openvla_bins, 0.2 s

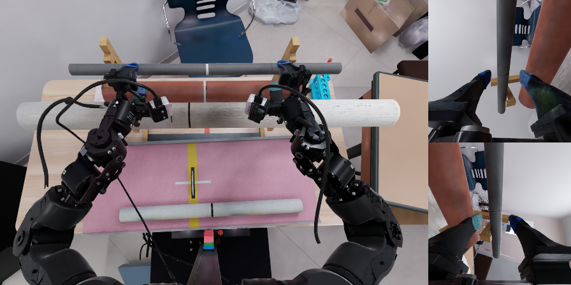R 150 -158 528, -16 -84 52, 2 -53 -85, 54. L -177 -150 523, 12 -84 53, -1 53 85, 54. Camera 833, 2 -29 -96

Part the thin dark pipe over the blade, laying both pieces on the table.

126 124 131 128 128 128 151 129 123 131 128 128 128 149
